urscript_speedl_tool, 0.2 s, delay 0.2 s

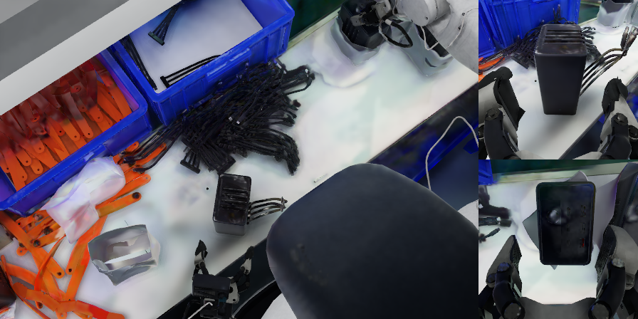R 289 1123 673, -28 87 40, 83 1 56, 87. L -27 1163 159, 12 0 99, 99 0 -12, 88. Camera 1298, 0 96 28, 100 0 0

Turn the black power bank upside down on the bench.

speedl(in_tool([-0.089, -0.110, -0.122, 0.04, 0.34, -0.01]), a=5) # right
rq_move(70) # right
speedl(in_tool([0.000, 0.000, 0.000, 0.00, 0.00, 0.00]), a=5) # left
rq_move(64) # left
